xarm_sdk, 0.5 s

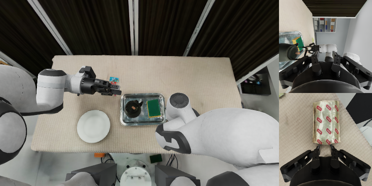R 330 -207 24, -9 -13 -99, -82 58 0, 34. L 435 84 235, -11 -99 0, 0 0 100, 50. Camera 172 -27 876, 37 1 -93, 4 -100 0
right.set_servo_cartesian([330.0, -207.5, 24.3, -179.8, -8.9, -125.3])
right.set_gripper_position(337)
left.set_servo_cartesian([434.6, 84.5, 235.4, 90.0, 0.1, -6.3])
left.set_gripper_position(496)

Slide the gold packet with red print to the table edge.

right.set_servo_cartesian([303.2, -249.0, 27.3, -180.3, -8.0, -128.5])
right.set_gripper_position(339)
left.set_servo_cartesian([434.6, 84.5, 235.4, 89.9, 0.1, -6.3])
left.set_gripper_position(501)
